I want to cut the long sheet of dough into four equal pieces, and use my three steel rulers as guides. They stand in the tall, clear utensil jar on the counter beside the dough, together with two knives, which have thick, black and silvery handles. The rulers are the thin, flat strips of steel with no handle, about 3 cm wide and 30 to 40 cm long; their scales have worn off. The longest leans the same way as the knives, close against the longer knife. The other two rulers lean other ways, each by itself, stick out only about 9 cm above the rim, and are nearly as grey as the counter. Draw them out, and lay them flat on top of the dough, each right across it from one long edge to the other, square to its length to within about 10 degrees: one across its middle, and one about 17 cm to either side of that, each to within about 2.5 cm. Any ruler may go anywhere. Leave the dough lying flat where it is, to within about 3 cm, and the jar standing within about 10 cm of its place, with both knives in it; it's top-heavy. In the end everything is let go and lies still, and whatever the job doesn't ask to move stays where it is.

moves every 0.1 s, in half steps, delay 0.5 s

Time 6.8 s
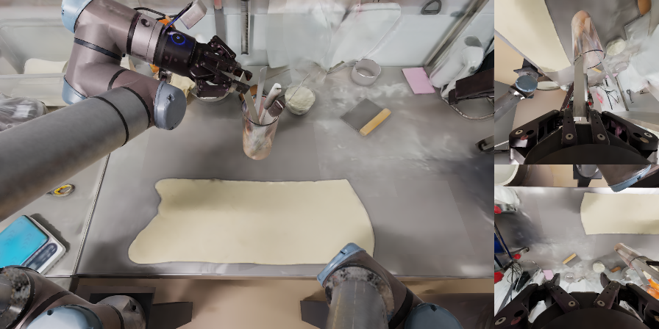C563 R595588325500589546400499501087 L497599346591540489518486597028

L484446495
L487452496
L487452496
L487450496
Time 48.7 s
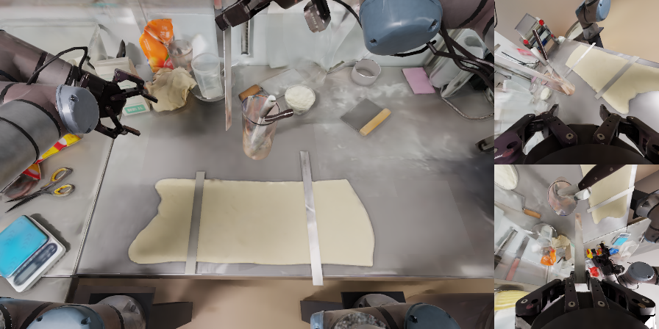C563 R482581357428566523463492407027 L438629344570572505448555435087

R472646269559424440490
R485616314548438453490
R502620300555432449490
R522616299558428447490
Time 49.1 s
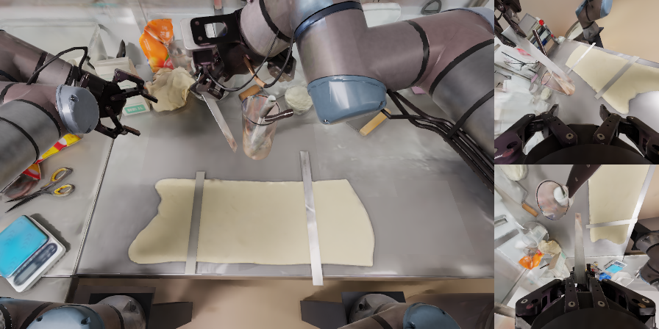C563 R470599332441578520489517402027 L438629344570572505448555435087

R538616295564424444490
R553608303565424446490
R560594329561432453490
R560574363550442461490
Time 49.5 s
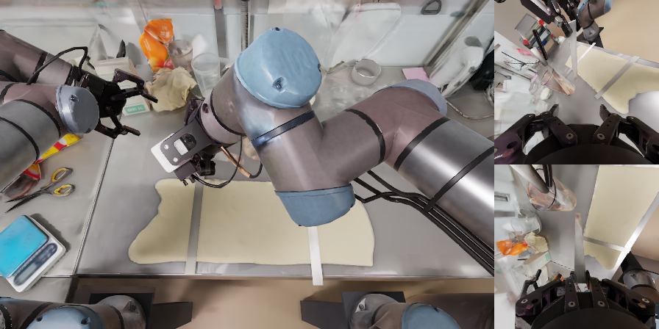C563 R466615308453585523522537410027 L438629344570572505448555435087

R548552401537458472490
R533532438525472483490
R518518466515484490490
R509510482509492495490
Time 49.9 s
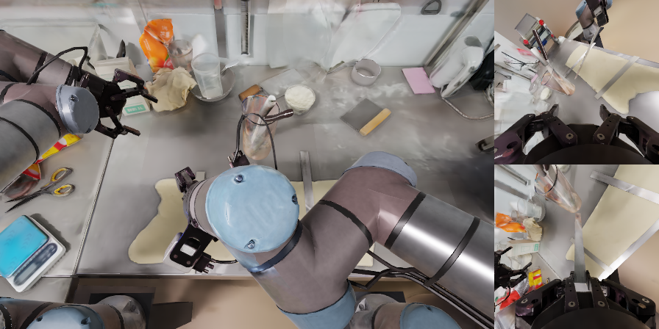C563 R471628284464587533557548433027 L438629344570572505448555435087

R504506491
R502504495
R501502497
hold
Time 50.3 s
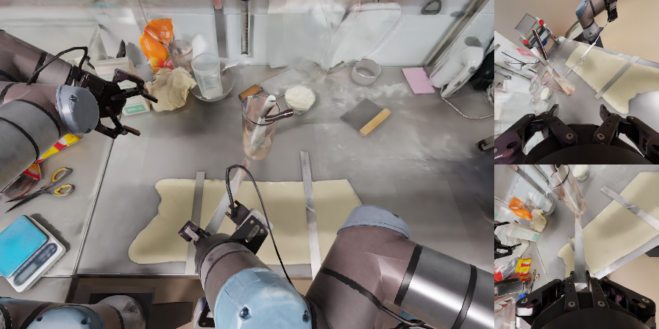C563 R476634272468586540572550451027 L438629344570572505448555435087

R504526500503496492490
R521590498512484471490
R550670492523466445490
R590734483536450418490
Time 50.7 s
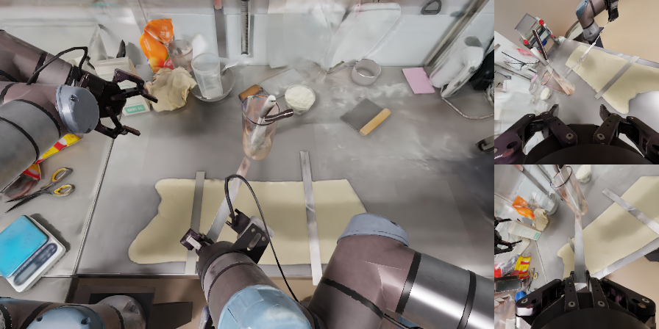C563 R477635271468585541573550454027 L438629344570572505448555435087

R584700484533456429490
R613704475536448418490
R628678472537448420490
R619644474531452430490
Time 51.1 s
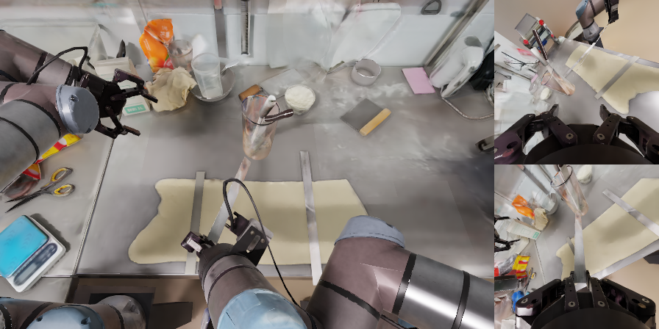C563 R478641271472586543578546458027 L438629344570572505448555435087

R591598480522466448490
R561556487514478466490
R533528494507488483490
R517514498504494491490
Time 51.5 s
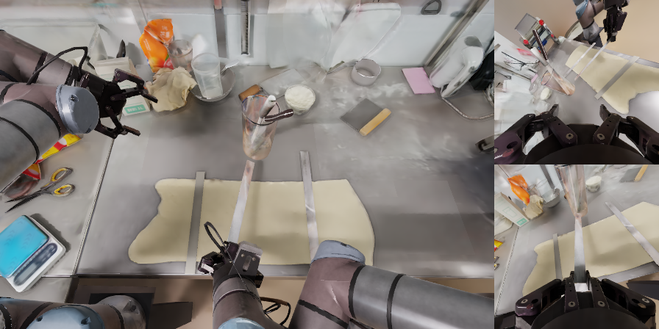C563 R489667269491585552596522482027 L438629344570572505448555435087

R506506499
R503504501
hold
hold
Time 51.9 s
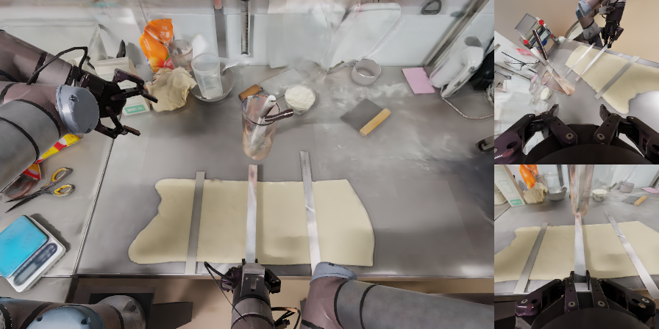C563 R500679266500581559600502497027 L438629344570572505448555435087

hold
hold
hold
R502506499
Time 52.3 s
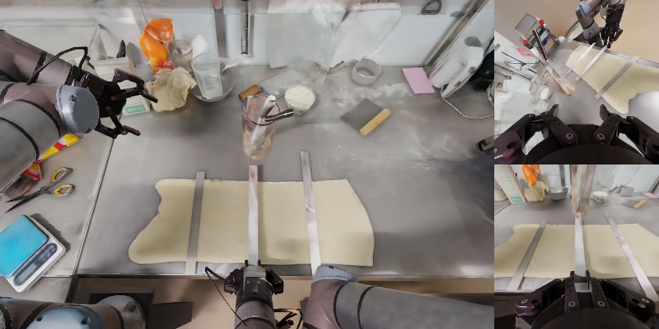C563 R501679266501580560600500498027 L438629344570572505448555435087

R504514498
R504522495
R508530494
R506528495
R506528495
R504526495
R505524497
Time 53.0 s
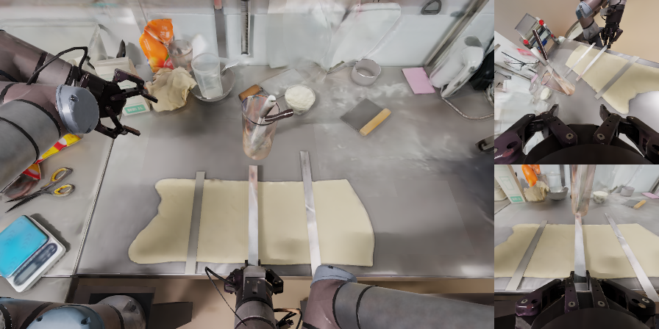C563 R501680266501580560600500498027 L438629344570572505448555435087

R504522498
R502520499
R502516499
R502510499
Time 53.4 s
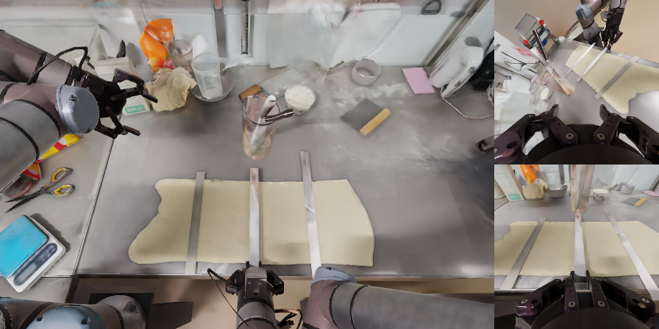C563 R502684266501580560600500498027 L438629344570572505448555435087

R502506499500500500519
R502502499500500500519
R502500499500500500519
R502500499500500500519
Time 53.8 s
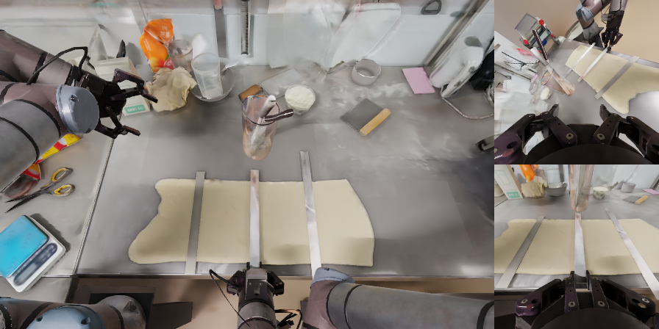C563 R502686266501580560600500498027 L438629344570572505448555435087

R500492500500500500524
R500486500500500500512
R500476500500500500530
R500468500500500500529
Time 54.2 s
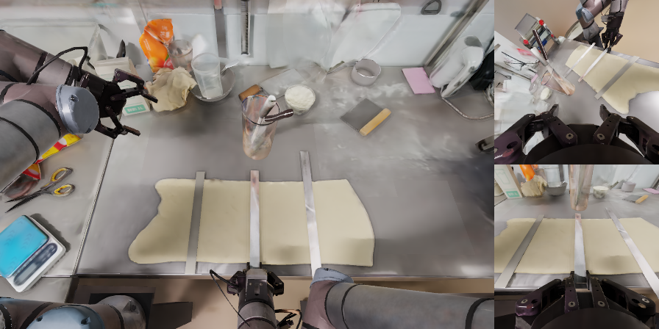C563 R502687266501580560600500498034 L438629344570572505448555435087

R497466499500500500530
R497466499500500500529
R497474499500500500515
R498482501500500500512
